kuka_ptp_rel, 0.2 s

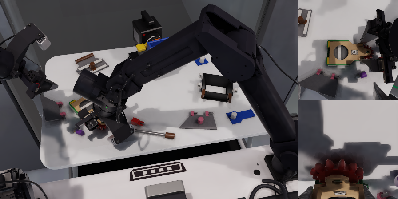R joints 65 125 83 -20 17 -152, 265 124 30, 43 25 -87, -51 86 -1, 50. L joints 9 66 57 -57 35 60, 269 234 201, 33 -55 -77, -86 -51 -1, 80. Camera -271 78 698, 64 -12 -76, -19 -98 0

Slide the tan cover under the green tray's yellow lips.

R: PTP_REL {A1 -0.02, A2 0.11, A3 -0.04, A4 0.07, A5 -0.01, A6 -0.02}
R: GRIP(61.9)
L: GRIP(80.4)
